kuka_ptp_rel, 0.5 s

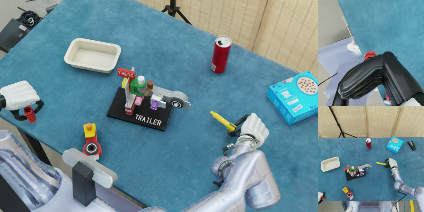R joints 62 -97 2 -61 -22 43 5, 533 -149 48, 15 83 -54, 98 -19 -2, 22, tips -22 95 111, -42 112 137, -31 76 72, -48 78 65, -63 79 55. L joints 13 -65 -21 -92 -64 -46 -168, 206 410 67, -8 -21 -97, 96 -28 -1, 26, tips 9 94 114, 31 115 139, 28 79 84, 44 75 72, 59 76 62. Camera -125 -304 1135, 46 31 -83, 55 -83 0

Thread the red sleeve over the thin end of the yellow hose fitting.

R: PTP_REL {A1 -0.63, A2 21.24, A3 -0.27, A4 -34.92, A5 0.11, A6 2.09, A7 -1.22}
R: GRIP(0.0)
L: PTP_REL {A1 -5.98, A2 12.74, A3 -5.60, A4 -8.49, A5 5.65, A6 8.45, A7 13.45}
L: GRIP(0.0)
